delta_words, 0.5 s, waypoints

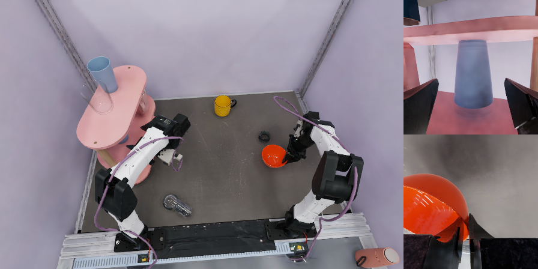R 352 889 435, -23 97 10, 90 25 -36, 6. L -266 716 451, -69 65 32, -43 -1 -90, 88. Camera 972, -2 84 55, 100 2 0

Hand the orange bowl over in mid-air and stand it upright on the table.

R right 1 down 31 near 1 tipnear 1 ccw 4 tipleft 1 close 6 L right 0 tipaway 0 open 1
